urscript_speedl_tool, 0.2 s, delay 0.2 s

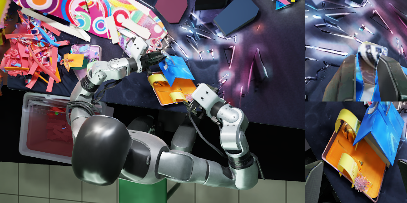R -25 736 21, -66 62 42, 64 17 75, 65. L -134 789 159, 81 49 33, 55 -43 -71, 16. Camera 934, -21 98 0, 98 21 0

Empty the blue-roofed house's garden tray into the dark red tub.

speedl(in_tool([0.000, 0.000, 0.000, 0.00, 0.00, 0.00]), a=5) # right
rq_move(52) # right
speedl(in_tool([-0.015, -0.009, 0.009, -0.02, -0.01, 0.01]), a=5) # left
rq_move(255) # left
